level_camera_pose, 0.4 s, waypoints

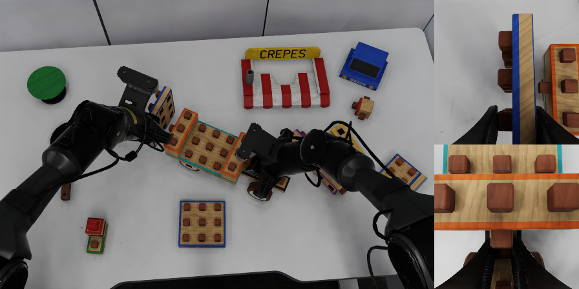R 74 866 331, -45 87 21, 43 0 90, 13. L -136 792 394, 17 88 45, 91 3 -40, 27. Camera 940, 0 92 40, 100 0 0
R519716333455587521543500590013 L466698348517588545591503460027

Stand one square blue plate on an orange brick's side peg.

R519716333455587521543501590000 L467697347518587546591504459000
